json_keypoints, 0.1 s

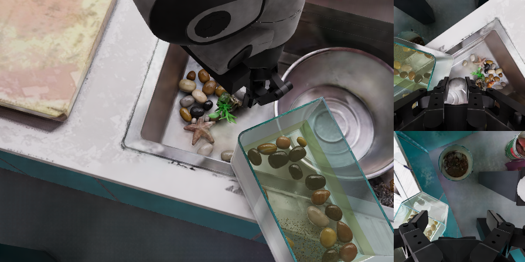R 333 -306 500, -1 -1 -100, -100 0 1, 85. L 536 19 415, -13 -7 -99, 22 97 -10, 25. Camera 297 -77 1031, 24 17 -96, 59 -81 0
{"right": {"points": [333.6, -304.3, 620.4, 385.3, -305.8, 500.1, 280.4, -306.0, 500.8]}, "left": {"points": [551.4, 27.1, 533.3, 541.1, 40.6, 412.4, 531.1, -3.0, 416.8]}}

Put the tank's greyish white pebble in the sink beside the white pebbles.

{"left": {"points": [553.1, 64.8, 475.0, 535.2, 60.7, 356.0, 532.9, 40.9, 358.7]}}
